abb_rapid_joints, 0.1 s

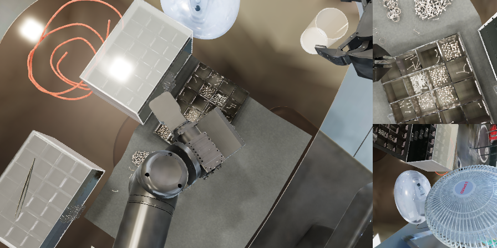R joints 81 -23 -23 -136 -26 4 5, 196 -349 234, 82 10 -56, 14 -99 4, 105. L joints -36 18 -86 -83 118 37 69, 253 -20 49, 0 -1 -100, -36 -93 1, 4. Camera 234 52 976, 9 -13 -99, -84 -55 0
T_ROB_R: MoveAbsJ [80.9,-22.9,-22.8,-136.4,-26.5,4.2,4.5], vmax, fine, tool0;
T_ROB_R: g_MoveTo 104.6;
T_ROB_L: MoveAbsJ [-36.1,17.6,-86.0,-83.4,117.6,37.5,69.3], vmax, fine, tool0;
T_ROB_L: g_MoveTo 3.7;

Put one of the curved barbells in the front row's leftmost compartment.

T_ROB_L: MoveAbsJ [-35.6,16.5,-86.2,-82.5,117.4,36.7,69.9], vmax, fine, tool0;
T_ROB_L: g_MoveTo 0.0;
